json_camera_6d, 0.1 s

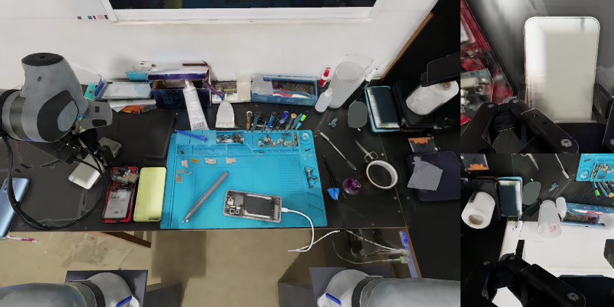R 357 -120 409, 2 -4 100, -100 3 2, 88. L -402 24 760, -11 61 78, -90 -40 19, 75. Camera 711, 0 -42 -91
{"right": {"position": [0.357, -0.120, 0.409], "rotation": [0.028, 0.999, 0.040, -0.999, 0.027, 0.018], "gripper": 0.088}, "left": {"position": [-0.402, 0.024, 0.760], "rotation": [-0.426, 0.681, -0.596, -0.898, -0.399, 0.185], "gripper": 0.075}}

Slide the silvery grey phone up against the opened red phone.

{"right": {"position": [0.357, -0.120, 0.409], "rotation": [0.028, 0.999, 0.040, -0.999, 0.027, 0.018], "gripper": 0.088}, "left": {"position": [-0.415, 0.047, 0.750], "rotation": [-0.396, 0.691, -0.605, -0.912, -0.372, 0.172], "gripper": 0.061}}
